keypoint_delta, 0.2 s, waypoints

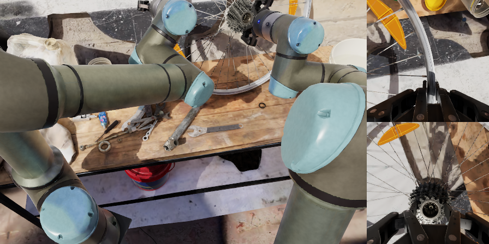R 199 548 789, -26 44 86, -29 81 -50, 61. L -88 516 807, -27 45 85, -96 -24 -17, 18. Camera 844, 0 82 57, 100 0 0

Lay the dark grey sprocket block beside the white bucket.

R510485469488532480511466521 L498500499521504505486495499
